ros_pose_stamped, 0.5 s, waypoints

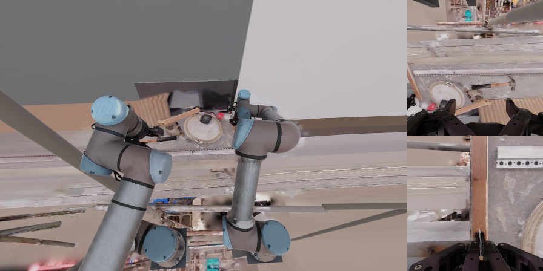R 726 -223 52, 1 0 -100, 0 100 0, 3. L 372 279 421, 45 -1 -89, 2 100 0, 88. Camera -76 61 967, 63 -3 -78, -5 -100 0
right_pose: {position: {x: 0.7262, y: -0.2231, z: 0.0522}, orientation: {x: 0.000, y: 1.000, z: -0.001, w: 0.003}}
right_gripper: {position: 0.0033}
left_pose: {position: {x: 0.3718, y: 0.2793, z: 0.4212}, orientation: {x: 0.008, y: 0.972, z: -0.004, w: 0.234}}
left_gripper: {position: 0.0876}

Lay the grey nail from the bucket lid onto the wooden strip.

right_pose: {position: {x: 0.7269, y: -0.2205, z: 0.0372}, orientation: {x: -0.002, y: 1.000, z: 0.000, w: 0.003}}
right_gripper: {position: 0.0000}
